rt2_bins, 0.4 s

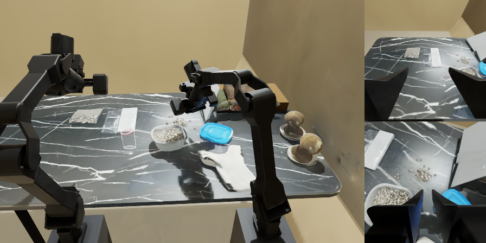R 466 -88 108, 48 19 -86, 36 -93 0, 17. L 350 276 278, 76 1 -66, 0 -100 -1, 86. Camera -415 -13 675, 82 -4 -57, -5 -100 0

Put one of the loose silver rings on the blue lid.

0 130 132 118 128 131 130 204 128 128 128 128 128 128 0
